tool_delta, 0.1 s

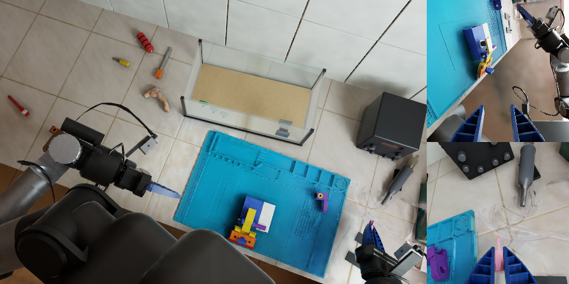R 417 993 36, 17 54 82, 82 39 -42, 9. L -100 910 117, 87 36 -33, 28 -92 -28, 28. Camera 1055, 0 96 27, 100 0 0

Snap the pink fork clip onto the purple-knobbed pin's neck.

R494417539520490512491 L500500500500500500499
